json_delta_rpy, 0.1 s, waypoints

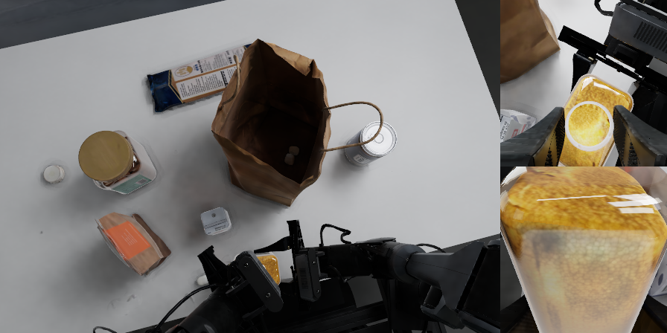R 119 -2 86, 13 91 -39, 99 -14 -1, 53. L 122 16 193, 19 -49 -85, -93 -36 0, 35. Camera 204 15 791, 16 -6 -99, -25 -97 2

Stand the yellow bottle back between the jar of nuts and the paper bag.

{"right": {"position": {"x": -0.3, "y": 3.1, "z": 7.0}, "rotation": {"roll": 1.7, "pitch": 0.1, "yaw": 0.0}, "grip": 0.92}, "left": {"position": {"x": 0.6, "y": -0.3, "z": 0.0}, "rotation": {"roll": 0.5, "pitch": 0.3, "yaw": 0.1}, "grip": 0.22}}
